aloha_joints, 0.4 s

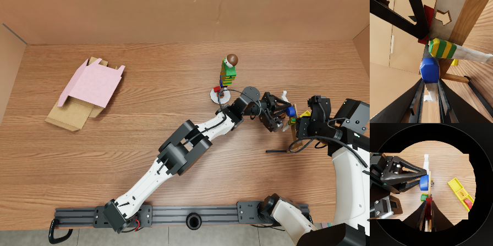R joints -30 71 51 -39 -15 -24, 285 -366 143, 57 -3 -82, -4 -100 1, 11. L joints -50 155 115 36 38 76, 358 -349 107, 2 -100 -7, -29 6 -95, 25. Camera 55 32 784, 35 -1 -94, -3 -100 0
[-0.868, 2.712, 1.999, 0.621, 0.664, 1.323, 0.26, -0.515, 1.243, 0.888, -0.683, -0.254, -0.417, 0.12]

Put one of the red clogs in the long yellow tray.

[-0.863, 2.720, 1.970, 0.606, 0.727, 0.940, 0.16, -0.515, 1.243, 0.888, -0.683, -0.255, -0.421, 0.00]
